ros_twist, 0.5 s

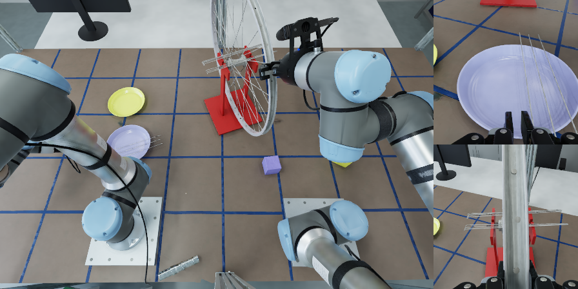R 358 -116 491, 72 26 -64, 35 -94 0, 24. L 333 525 74, 28 -74 -61, -93 -37 2, 13. Camera -114 24 942, 46 0 -89, 0 -100 0

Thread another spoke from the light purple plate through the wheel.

right_twist: {linear: {x: 0.000, y: 0.000, z: 0.000}, angular: {x: 0.00, y: 0.00, z: 0.00}}
right_gripper: {position: 0.000}
left_twist: {linear: {x: -0.012, y: 0.002, z: -0.002}, angular: {x: -0.02, y: -0.03, z: 0.00}}
left_gripper: {position: 0.013}
